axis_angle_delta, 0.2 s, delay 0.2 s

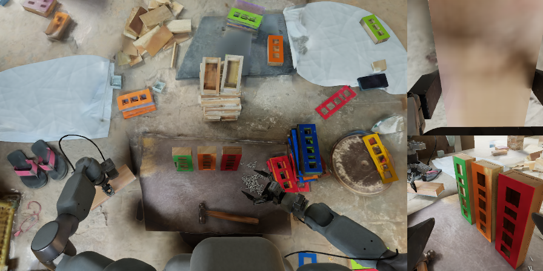R 375 -118 261, 53 80 -27, 83 -55 -1, 100. L 401 511 32, -1 2 -100, -79 -62 0, 81. Camera 72 49 1513, 37 1 -93, -1 -100 -1

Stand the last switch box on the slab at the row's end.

right position: 0.0 0.0 -0.1; rotation: -0.78 0.57 -0.24 0.1; gripper: 10.1
left position: -0.2 -1.1 2.6; rotation: -0.64 -0.36 -0.68 1.0; gripper: 4.0
